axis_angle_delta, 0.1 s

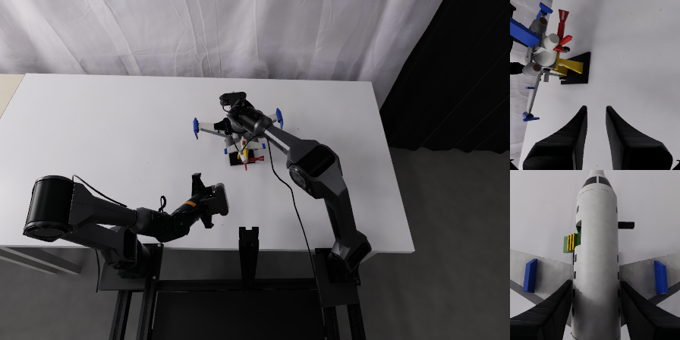R 422 17 130, 47 6 -88, 17 -98 2, 52. L 186 82 116, 72 -33 -60, -68 -21 -70, 20. Camera -191 -29 918, 49 -1 -87, 2 -100 2

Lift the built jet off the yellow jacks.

right position: 1.2 0.1 4.3; rotation: 0.66 -0.75 -0.07 1.7; gripper: 1.1
left position: 0.0 0.0 0.0; rotation: -0.39 0.83 0.40 0.1; gripper: 2.1
